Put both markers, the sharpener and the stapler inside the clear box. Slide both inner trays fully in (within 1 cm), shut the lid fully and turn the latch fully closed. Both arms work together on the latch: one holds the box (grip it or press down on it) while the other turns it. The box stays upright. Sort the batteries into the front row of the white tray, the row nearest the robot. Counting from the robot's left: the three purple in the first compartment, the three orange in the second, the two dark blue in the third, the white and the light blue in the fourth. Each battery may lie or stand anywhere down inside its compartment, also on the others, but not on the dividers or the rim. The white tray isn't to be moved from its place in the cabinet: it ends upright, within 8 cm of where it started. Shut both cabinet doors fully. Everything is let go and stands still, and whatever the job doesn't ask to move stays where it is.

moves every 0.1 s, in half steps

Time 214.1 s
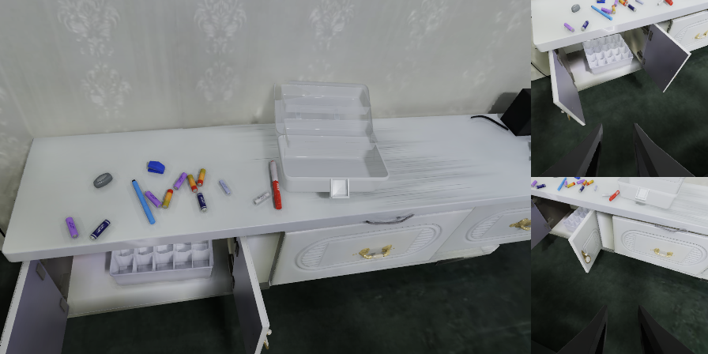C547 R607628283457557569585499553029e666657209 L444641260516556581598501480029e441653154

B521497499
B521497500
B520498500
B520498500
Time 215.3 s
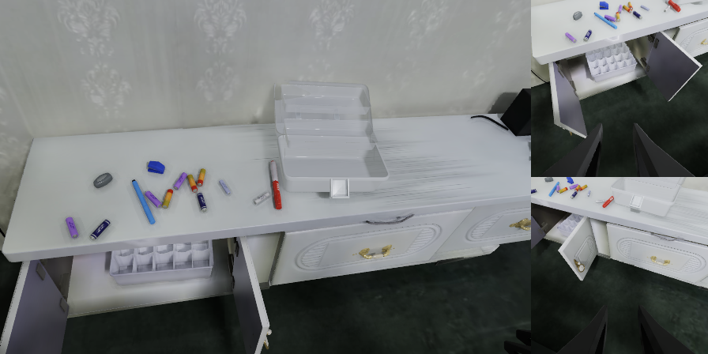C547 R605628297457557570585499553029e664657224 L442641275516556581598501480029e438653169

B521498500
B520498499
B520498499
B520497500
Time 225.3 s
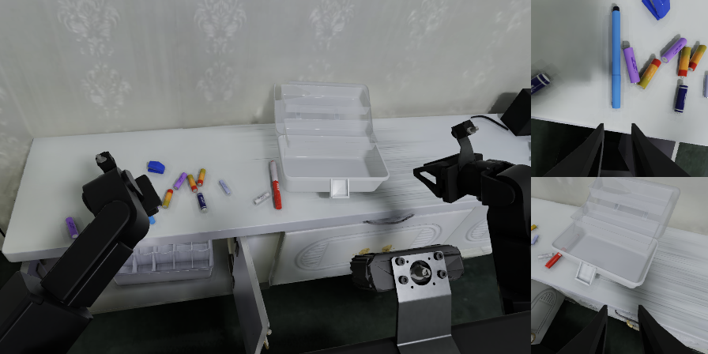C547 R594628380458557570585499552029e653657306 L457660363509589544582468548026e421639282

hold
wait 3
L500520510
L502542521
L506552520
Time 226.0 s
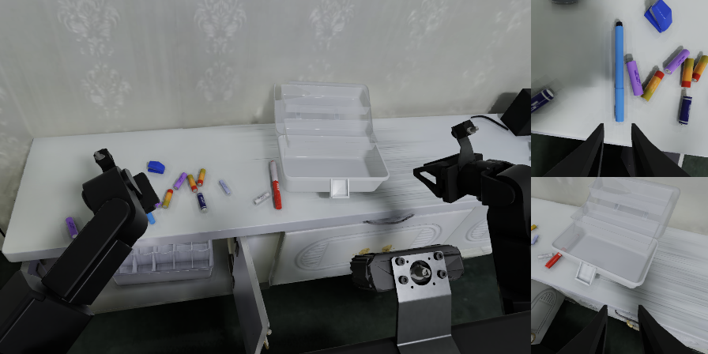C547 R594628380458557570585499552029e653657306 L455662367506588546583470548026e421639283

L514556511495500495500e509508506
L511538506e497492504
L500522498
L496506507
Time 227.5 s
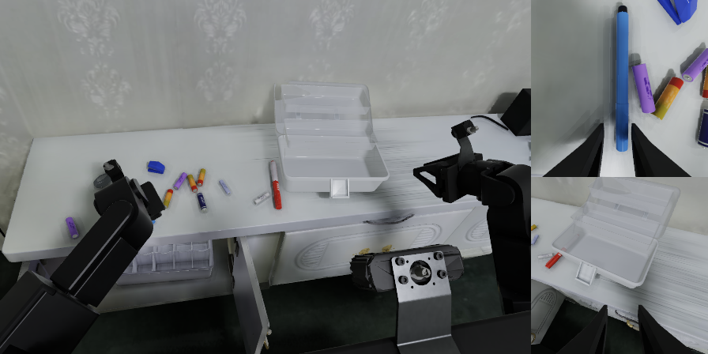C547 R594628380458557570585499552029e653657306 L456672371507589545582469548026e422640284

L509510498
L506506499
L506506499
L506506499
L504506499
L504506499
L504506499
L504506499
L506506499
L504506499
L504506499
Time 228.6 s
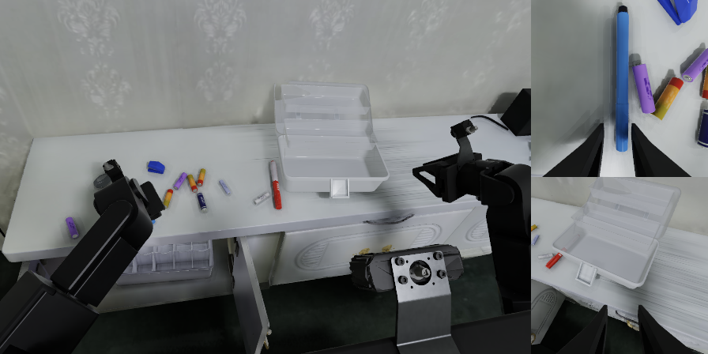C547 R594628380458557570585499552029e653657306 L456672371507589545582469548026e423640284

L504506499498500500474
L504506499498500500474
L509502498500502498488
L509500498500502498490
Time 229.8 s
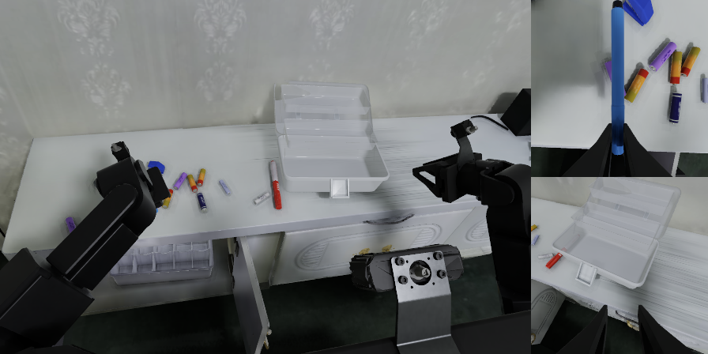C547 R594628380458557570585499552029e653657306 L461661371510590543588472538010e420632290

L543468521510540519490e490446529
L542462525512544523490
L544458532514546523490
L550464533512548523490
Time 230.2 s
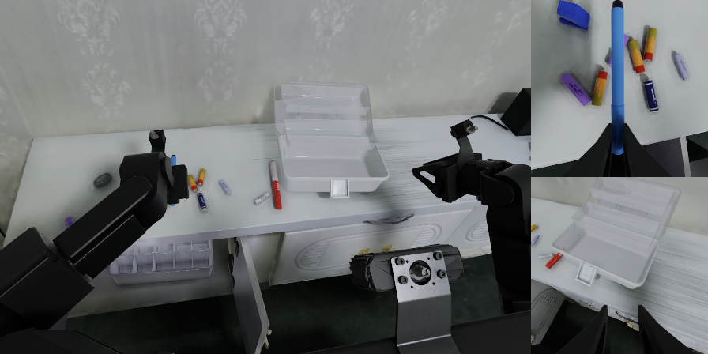C547 R594628380458557570585499552029e653657306 L471658375512589544599485505010e420624296

L554466534510548522490
L552466537510546522490e510448549
L547466538512546523490e510442549
L545466538510546522490
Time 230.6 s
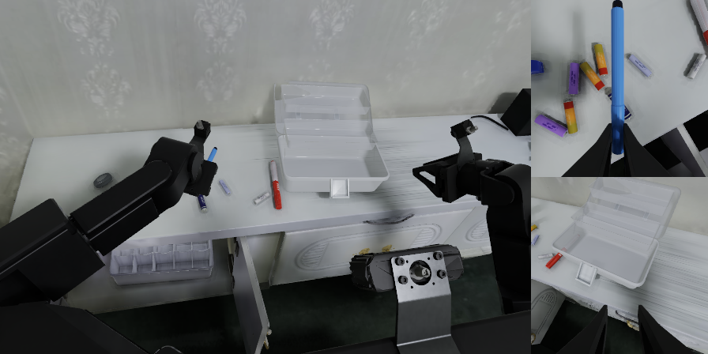C547 R594628380458557570585499552029e653657306 L483654380514589543595500469010e423617305

L547470538510546522490
L549470539510546522490
L547466540510544520490
L544466542512544521490
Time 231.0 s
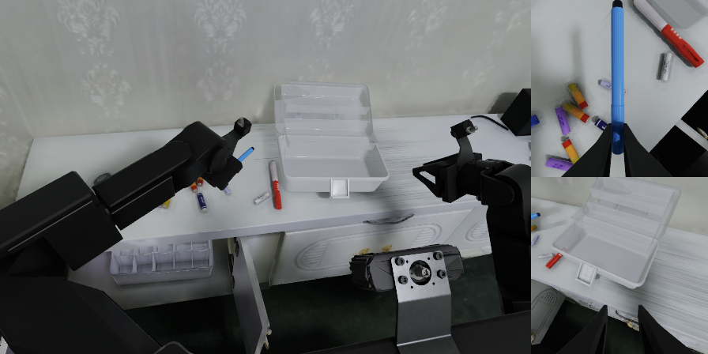C547 R594628380458557570585499552029e653657306 L495651385517590541577515437010e428610314

L546468542512544523490e533440550
L549468541510544522490e538434553
L564464544512546523490
L582468546510544520490
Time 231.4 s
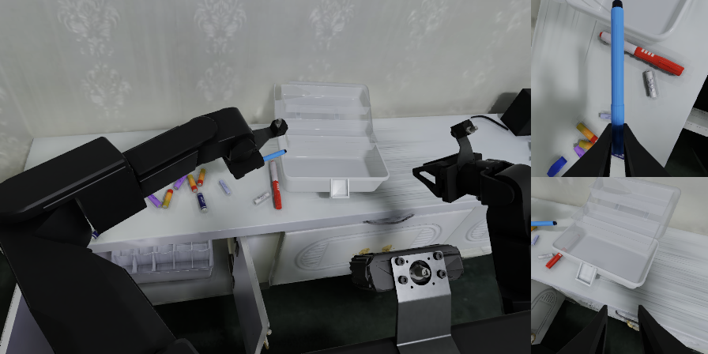C547 R594628380458557570585499552029e653657306 L508648391517590539547528416010e438602325

L609478545508540518490
L625480546509534514490
L628484543508526512490
L624486540508522512490
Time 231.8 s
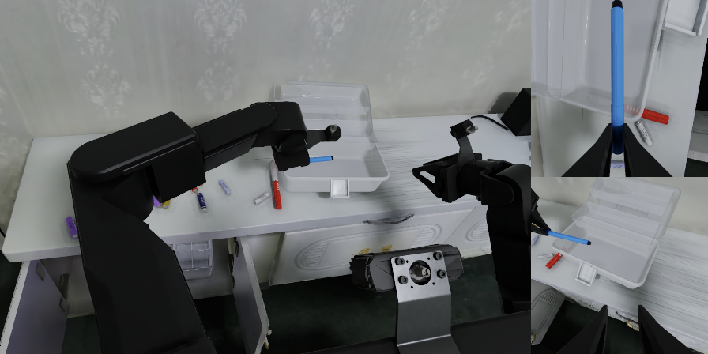C547 R594628380458557570585499552029e653657306 L534648397518591538522534408010e458598339

L606486538508518510490
L589486535506514509490
L559508539505508507490
L542530543505504505490
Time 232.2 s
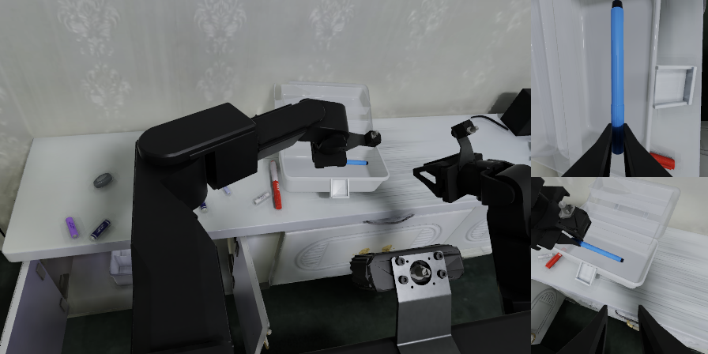C547 R594628380458557570585499552029e653657306 L553650402518591538509537408010e478596346

L518554541
L505568536
L497568526e526540501
L496552522e522532500
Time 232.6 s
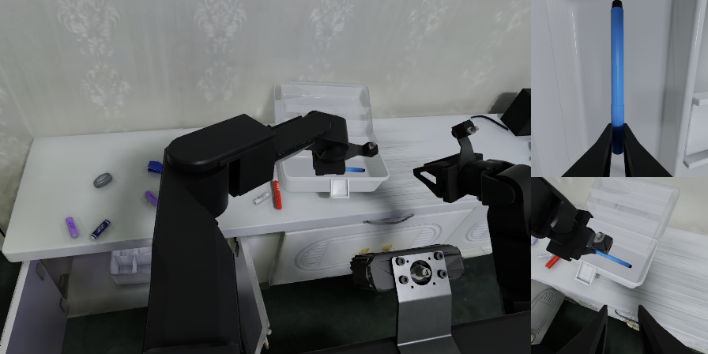C547 R594628380458557570585499552029e653657306 L556662408516591539508538408010e486600347

L503528517
L503514517
L500506512
L495504505
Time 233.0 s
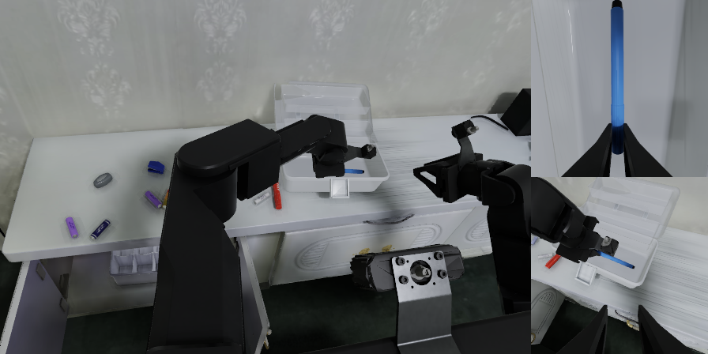C547 R594628380458557570585499552029e653657306 L557666410517591539509537408010e489602347

L495500503
L495498503
L495498503
L495498503
L496498501
L496498501
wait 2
L500498500500500498514
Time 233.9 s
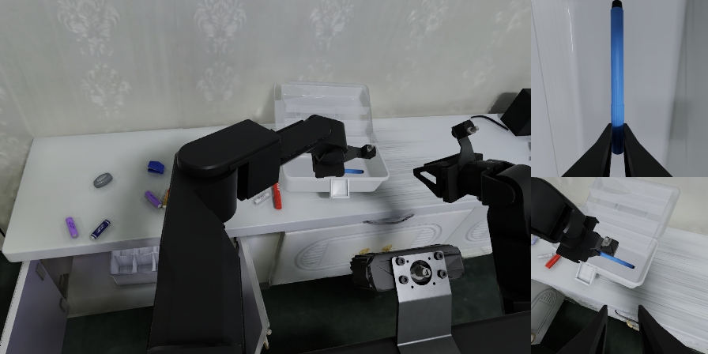C547 R594628380458557570585499552029e653657306 L557666410517591539509538408011e489602347

L500498500500500500508
L500498500500500500507
hold
hold
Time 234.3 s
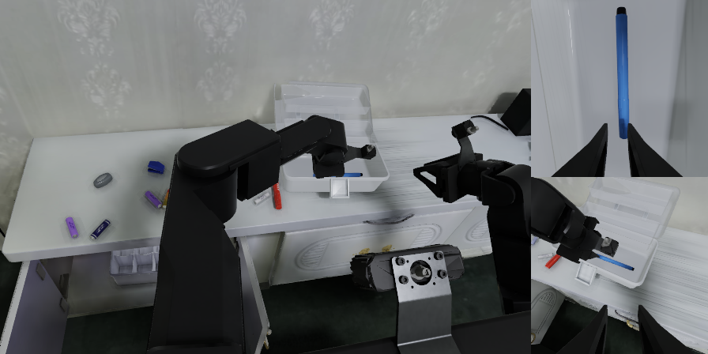C547 R594628380458557570585499552029e653657306 L557666410517591539509538408019e489603347

hold
L495482493
L493468486
L494446480
L496432479
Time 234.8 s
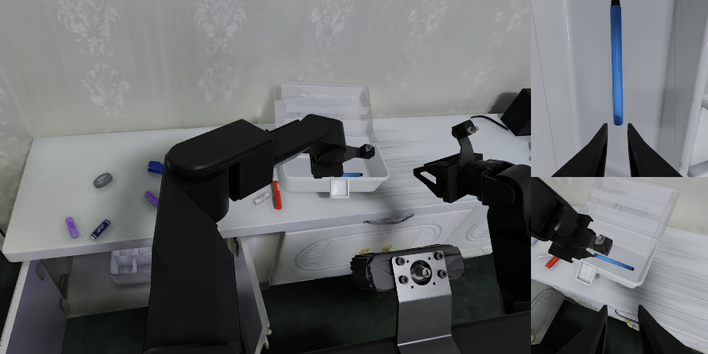C547 R594628380458557570585499552029e653657306 L555663407516591537510536407019e484602346

L496408479505502497512
L493400476505498495512
L484424476500488490508
L483452474497480487500
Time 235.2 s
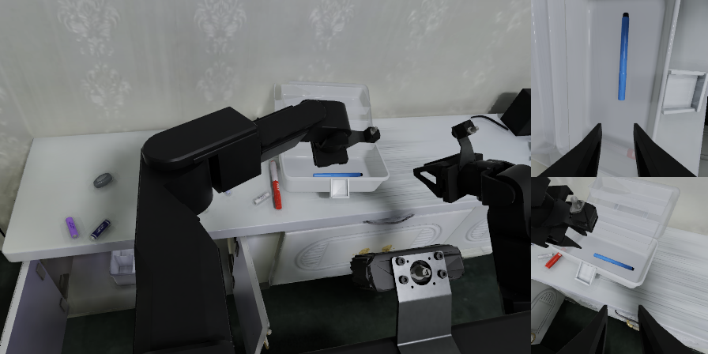C547 R594628380458557570585499552029e653657306 L551649403516591538520535409030e477599345

L477480471495472485500
L478496467492468480500
L476512458486464477500
L472508458486460477500
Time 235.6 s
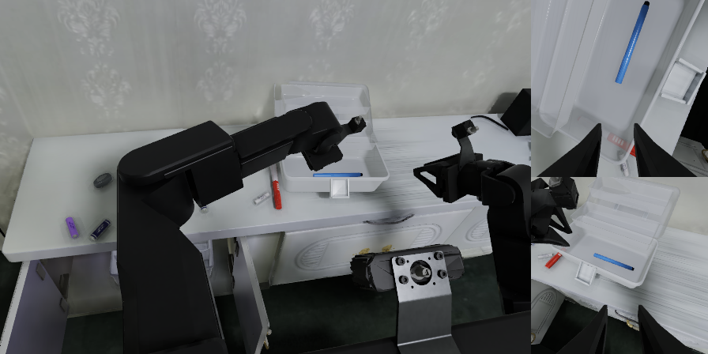C547 R594628380458557570585499552029e653657306 L545648399517591538550525417031e468605342

L474502458489460475500e455520481
L474500458489460475500e457512481
L467502461489462482500
L472506458488460477500
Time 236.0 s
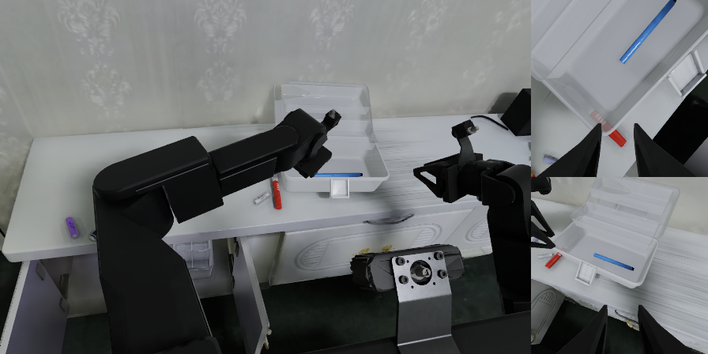C547 R594628380458557570585499552029e653657306 L538649393520591537578509438031e460610339

L474508458487460475500
L472504459489460475500e467512481
L471498463490458478500e469502483
L464500464491460482500
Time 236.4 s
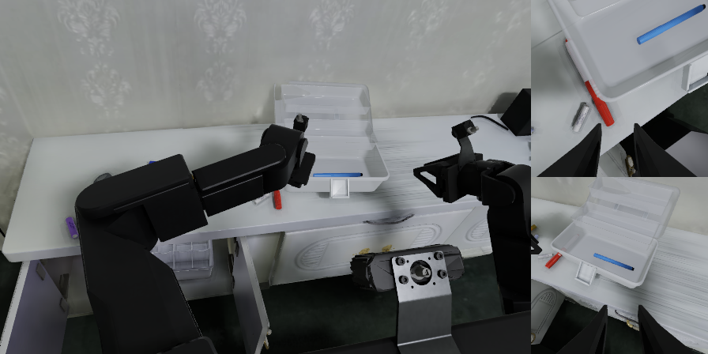C547 R594628380458557570585499552029e653657306 L531652386523591536594489467031e454616334

L474496466492462478500
L473506462488462477500
L476502469491468482500e481512484
L480496476495472485500e482504488
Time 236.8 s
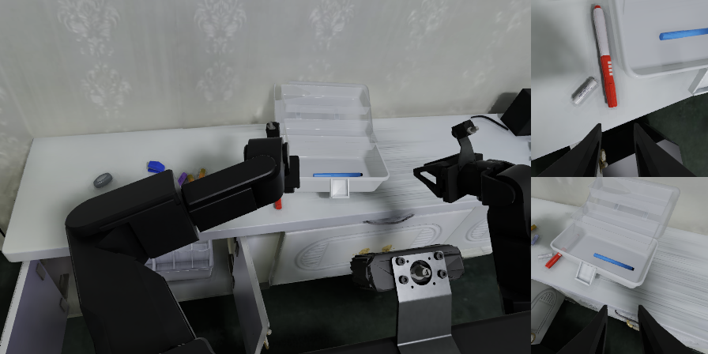C547 R594628380458557570585499552029e653657306 L525653380525590536597474496031e451621331

L487500485496480489500
L495510493498484489500
L502530500497490493500
L513538505
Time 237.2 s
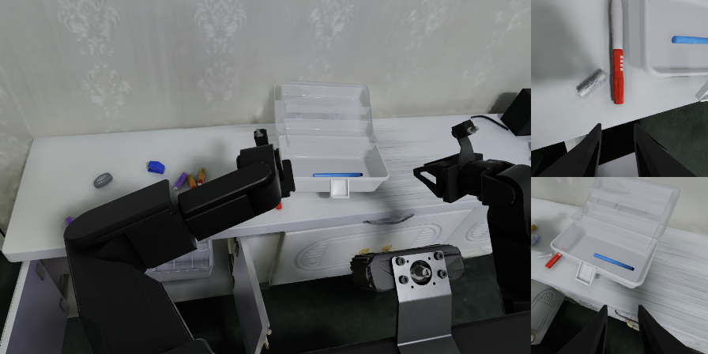C547 R594628380458557570585499552029e653657306 L523657379527589537595469506031e450625329

L508520510
L505508507
L503496505
L503496505
L504496503
L503496505
L504496503
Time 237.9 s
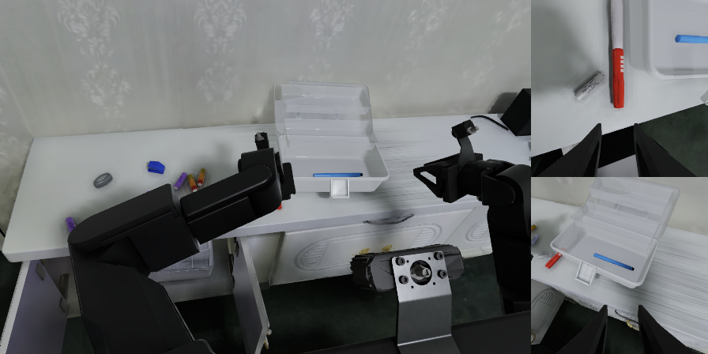C547 R594628380458557570585499552029e653657306 L524659380527589537595469506031e451628328

L502496502
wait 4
L506518511500498500500
L512538521
L515550517
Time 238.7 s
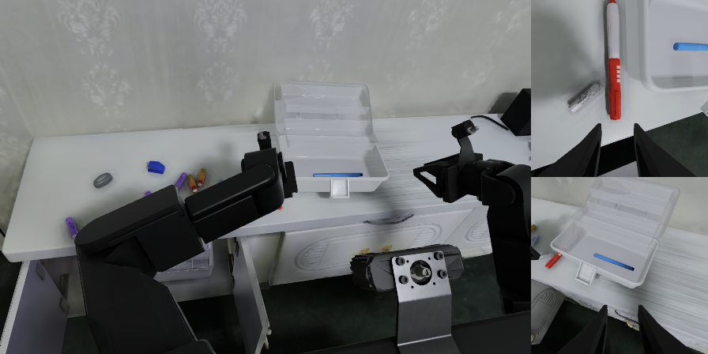C547 R594628380458557570585499552029e653657306 L526662383527588538595469506031e453629329

L510548510494496501500
L502528509
L501516504
L504522503
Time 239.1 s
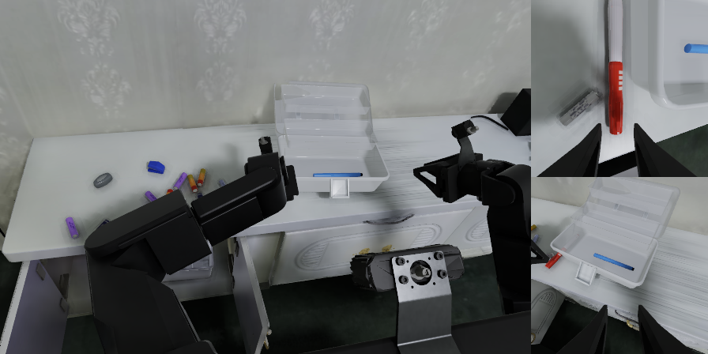C547 R594628380458557570585499552029e653657306 L527666386526589538595469508031e456632329

L505530503
L509536504
L507534506
L504522503
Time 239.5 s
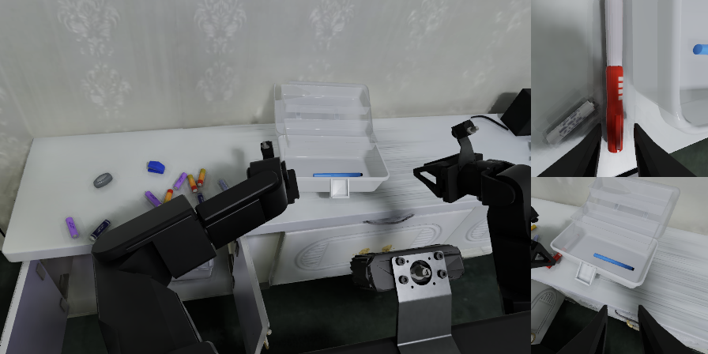C547 R594628380458557570585499552029e653657306 L528671387526589538595469507031e458635328

L500512498
L499506496
L499506496
L499508496
L499506496
L499506496
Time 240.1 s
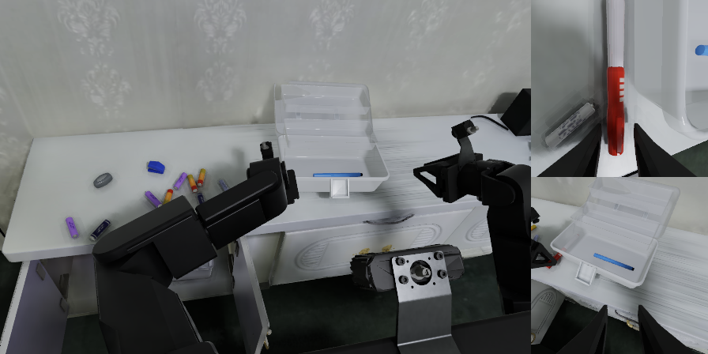C547 R594628380458557570585499552029e653657306 L528672388526589537595469508031e458635328

L499506496
L501506496
L499506496
L499506496
L499506496
L501506496
L499506496498500500469
L499506496498500500469
L498498498500502500483
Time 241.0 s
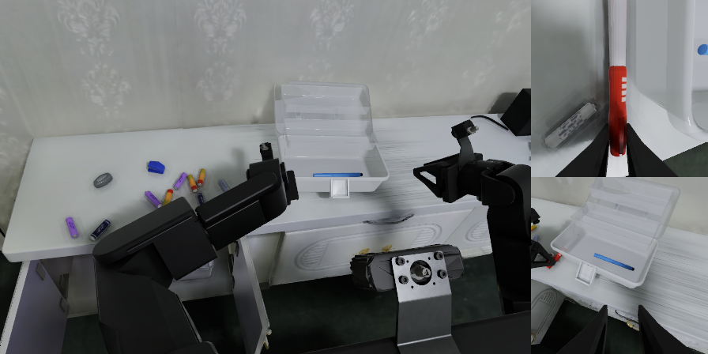C547 R594628380458557570585499552029e653657306 L528672387526589537595469508016e458636328

L503494496500502500485
L501494496500500500485
L500494498500500500485
L499468494
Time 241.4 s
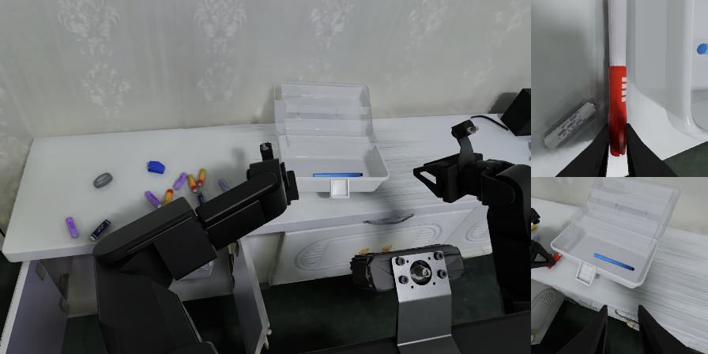C547 R594628380458557570585499552029e653657306 L528672387526589537595469509016e458635328

L500442492
L499404496
L495368503508504500490
L495360503510504500490
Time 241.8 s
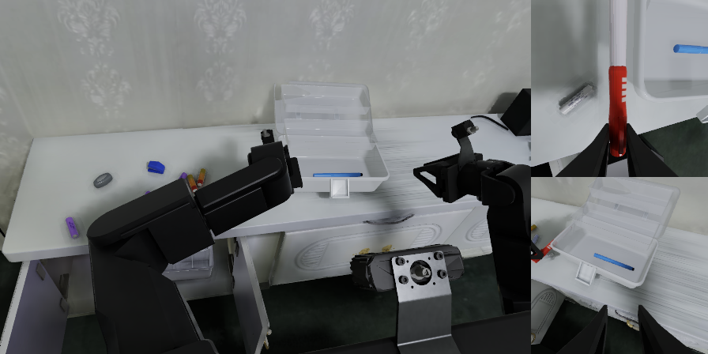C547 R594628380458557570585499552029e653657306 L528658385526590534595469510016e456626332

L496372499510504502490
L503394496509514504490
L506402501511522506490
L507434506510526510490
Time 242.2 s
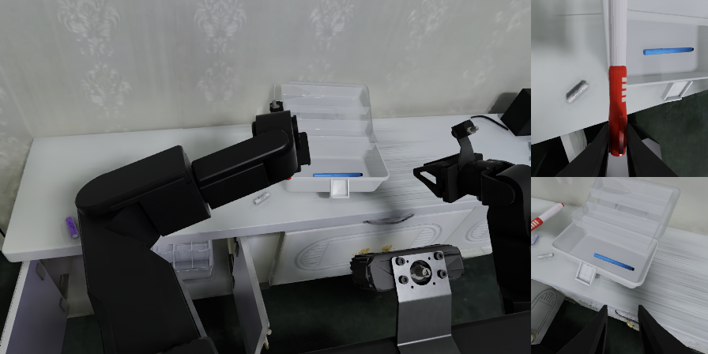C547 R594628380458557570585499552029e653657306 L529641384527590535596472499016e455612336

L510458510512530513490e492428509
L514482511509536516490e493434507
L505482524514538519490
L507486528512540519490
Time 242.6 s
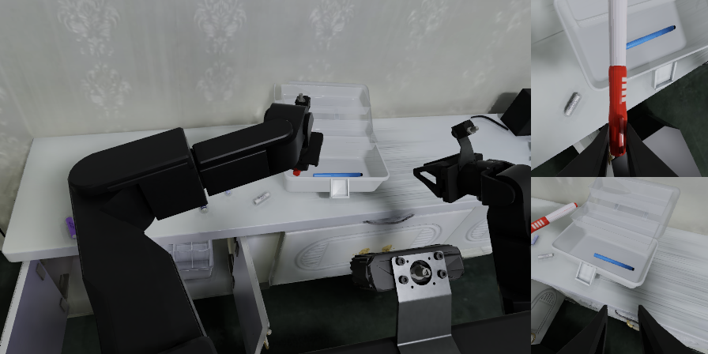C547 R594628380458557570585499552029e653657306 L534639384528591531593482468016e455602337

L509492526512542521490
L510488529514542521490e509438508
L512484529514542519490e514434509
L514484529512544519490
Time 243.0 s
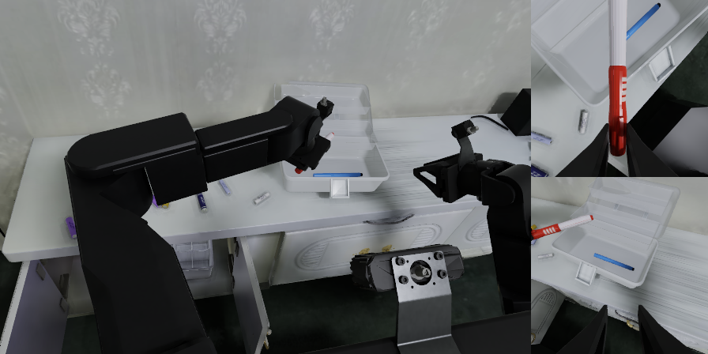C547 R594628380458557570585499552029e653657306 L537640387526592528578497437016e456595338

L522488531512544519490
L527496536512544519490
L530496541514544519490
L529498549514542519490
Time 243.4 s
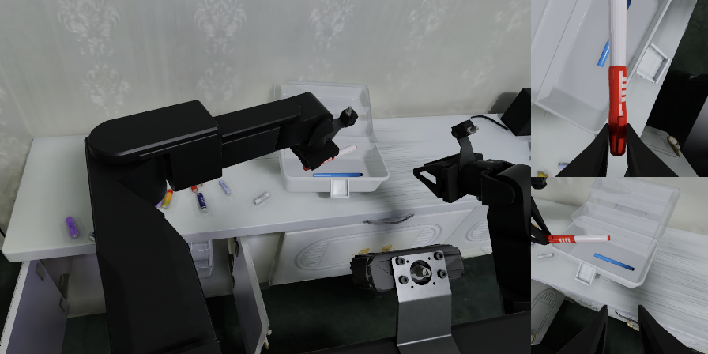C547 R594628380458557570585499552029e653657306 L543643391524594525550510414016e464590341

L530500551512542519490e567458520
L530498555512540519490
L525496556514536519490
L522514551511528515490
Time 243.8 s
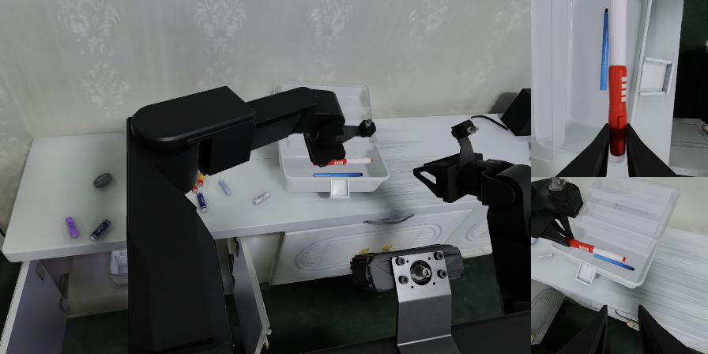C547 R594628380458557570585499552029e653657306 L550648398520595524518521404016e477587345

L521534547510522512490
L515552538505510507490
L510564529
L505562517e525546505
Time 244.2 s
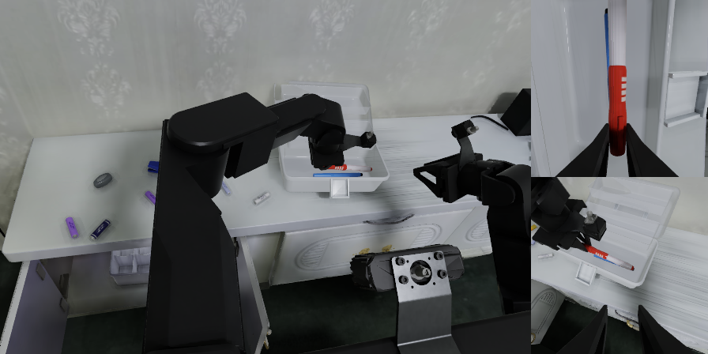C547 R594628380458557570585499552029e653657306 L553659405518595526509525404016e486590347

L505546515e520538502
L512522513
L511508515
L508498510
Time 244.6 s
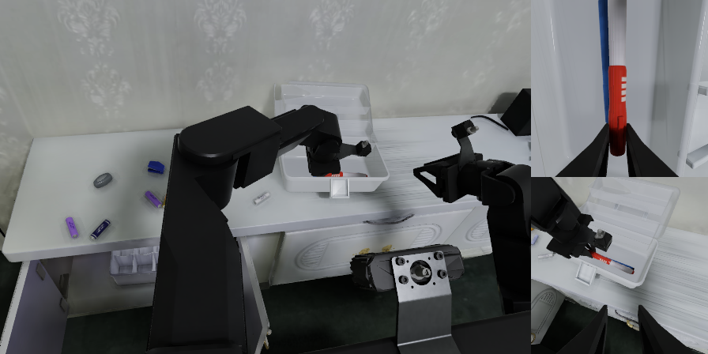C547 R594628380458557570585499552029e653657306 L554665406518595525510524403016e489596347

L505496505
L505494503
L504492503
L504492503
L505492503
L506492501
L502492502
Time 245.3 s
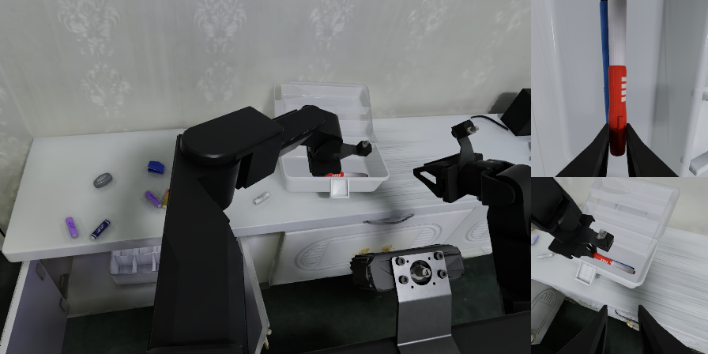C547 R594628380458557570585499552029e653657306 L554665407518595525510524403016e490596347

L500494502
L500494502
L500496502
L500496502
hold
L500498500500500500514
L500498500500500500508
L500498500500500500507
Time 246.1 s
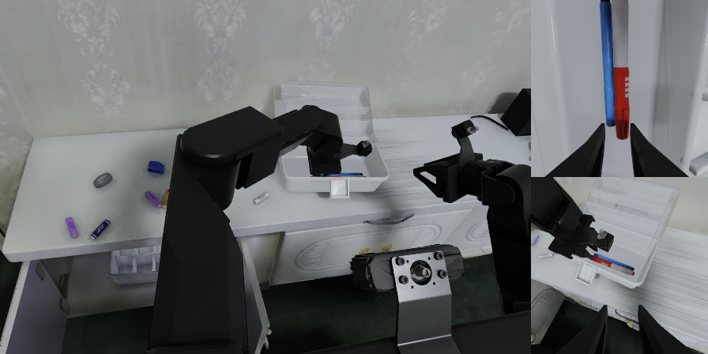C547 R594628380458557570585499552029e653657306 L554665407518595526510524403024e490596347

hold
hold
hold
L497482495
L494468491
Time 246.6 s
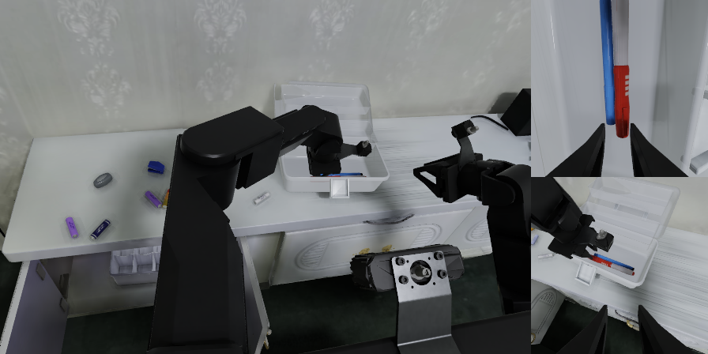C547 R594628380458557570585499552029e653657306 L554665406517595525510524403024e490595347

L497442487
L490426488
L482420488502502498514
L477422485502502498514
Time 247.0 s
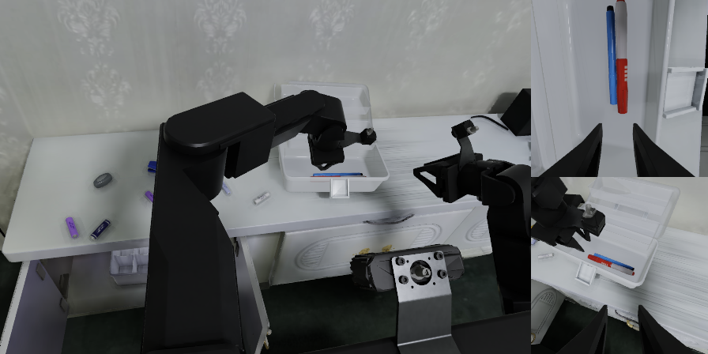C547 R594628380458557570585499552029e653657306 L552653404517595525510524403033e484590347

L453444488502504498508e439482490
L435466491500508498500e431492486
L407488495498506500500
L390498498496506501500
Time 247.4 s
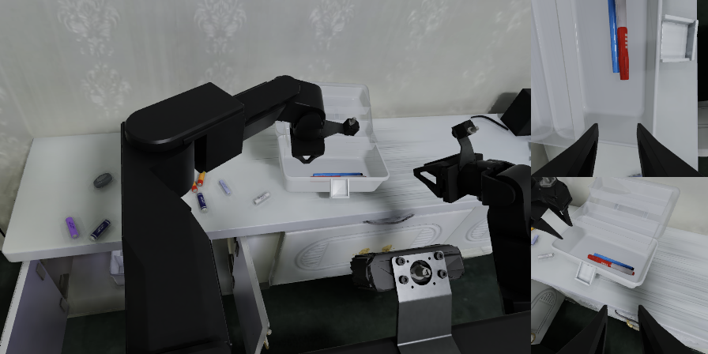C547 R594628380458557570585499552029e653657306 L538648403519595523506523403037e471588344

L373500501496508501500
L360498504498508502500
L352496506500506502500e417502465
L349496510499504504500e426504464
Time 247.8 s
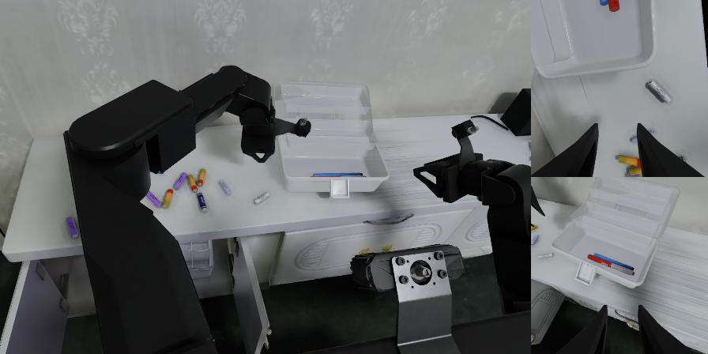C547 R595628380458557570585499552029e653657306 L512648402519596520495521402037e457587338

L357498510496504497500
L356508507494504499500
L354506505494502499500
L352506504494500499500
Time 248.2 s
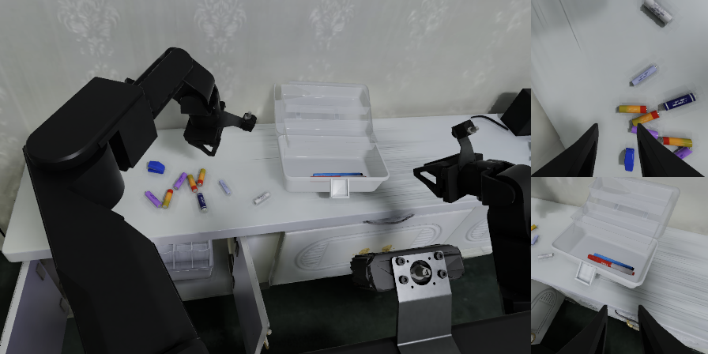C547 R594628380458557570585499552029e653657306 L484648403517597516486519403037e447587333

L361506502493500494500
L373506501493500493500
L405502497496502491500e499442494
L398498498498504508500e513430498
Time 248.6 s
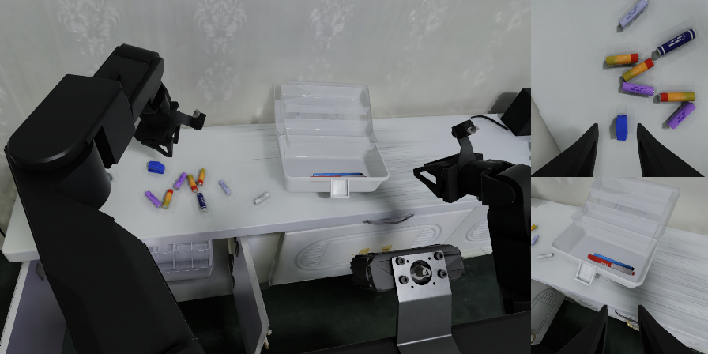C547 R594628380458557570585499552029e653657306 L463651403523597511483516403037e445584331

L408496502498502510500
L424516501497500505500
L455536499
L484542501
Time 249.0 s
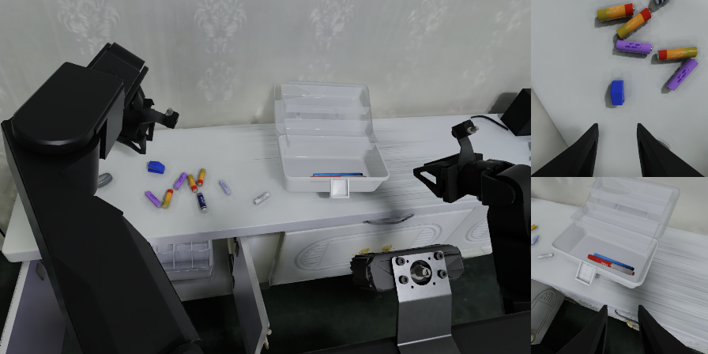C547 R594628380458557570585499552029e653657306 L450653404520597512481515403037e447579332

L504534499
L507524497
L504506501
hold
